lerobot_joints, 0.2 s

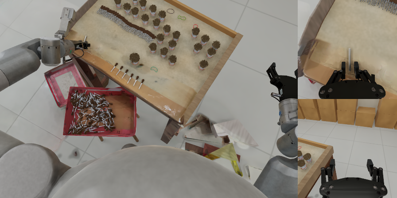R joints 11 11 0 -116 9 53 7, 568 -231 199, 95 15 -27, 16 -99 1, 69. L joints -84 87 112 -95 -106 19 23, 465 527 14, 62 17 -76, 27 -96 0, 19. Camera 114 41 791, 29 13 -95, 42 -91 0
{"right_j1.pos": 11.4, "right_j2.pos": 11.2, "right_j3.pos": 0.2, "right_j4.pos": -116.0, "right_j5.pos": 9.3, "right_j6.pos": 52.7, "right_j7.pos": 7.3, "right_grip.pos": 100, "left_j1.pos": -84.0, "left_j2.pos": 86.5, "left_j3.pos": 111.7, "left_j4.pos": -94.6, "left_j5.pos": -106.0, "left_j6.pos": 19.2, "left_j7.pos": 22.6, "left_grip.pos": 27}

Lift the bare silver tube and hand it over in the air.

{"right_j1.pos": 11.4, "right_j2.pos": 11.2, "right_j3.pos": 0.2, "right_j4.pos": -116.0, "right_j5.pos": 9.3, "right_j6.pos": 52.7, "right_j7.pos": 7.3, "right_grip.pos": 100, "left_j1.pos": -83.9, "left_j2.pos": 86.3, "left_j3.pos": 111.8, "left_j4.pos": -94.3, "left_j5.pos": -106.3, "left_j6.pos": 19.4, "left_j7.pos": 22.6, "left_grip.pos": 10}
